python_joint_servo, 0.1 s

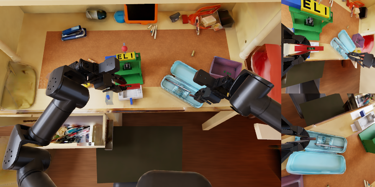R joints -67 -59 68 -116 -41 71 39, 450 -210 51, 14 31 -94, 91 -42 -1, 9. L joints -48 44 -39 -107 4 50 -79, 484 127 124, 4 -60 -80, -100 -7 0, 19. Camera 150 58 974, 33 -1 -94, -2 -100 0
right.servo_j([-1.167, -1.030, 1.187, -2.023, -0.717, 1.232, 0.688])
right.gripper.move(0.009)
left.servo_j([-0.835, 0.765, -0.677, -1.875, 0.070, 0.871, -1.381])
left.gripper.move(0.019)

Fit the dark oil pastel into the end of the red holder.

right.servo_j([-1.274, -0.910, 1.266, -1.991, -0.630, 1.225, 0.803])
right.gripper.move(0.006)
left.gripper.move(0.000)
